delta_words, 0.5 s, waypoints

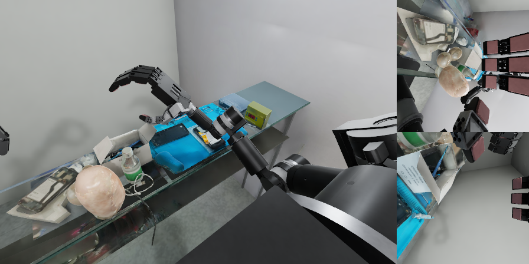R -212 380 549, -69 -18 -70, -67 -21 72, 100, tips -31 88 165, 22 193 214, 18 219 189, 19 239 159. L -456 313 279, 98 -19 -3, -8 -26 -96, 40, tips -21 -99 156, -32 -139 155, -37 -159 131, -36 -177 103. Base. Head -36 41. Camera 595, 0 66 75, 100 0 0

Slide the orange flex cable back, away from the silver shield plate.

R right 42 down 21 away 4 cw 9 tipright 1 close 1t500500500i501500500m500500500r500500500 L right 0 close 1t501500500i500500500m500499501r500500500 B500500498
